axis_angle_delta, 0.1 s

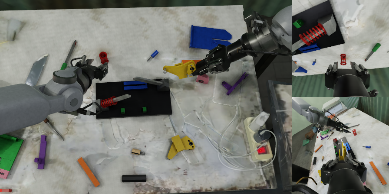R 508 -166 161, -13 79 -61, 90 -16 -41, 18. L 607 128 61, 67 -20 -71, 28 96 0, 47. Camera 119 -7 996, 35 -2 -94, -5 -100 0

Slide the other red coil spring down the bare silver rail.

right position: -0.1 0.0 0.0; rotation: 0.68 0.70 0.21 0.3; gripper: 0.0
left position: 0.3 -0.2 -0.3; rotation: -0.42 0.01 -0.91 0.2; gripper: 4.8
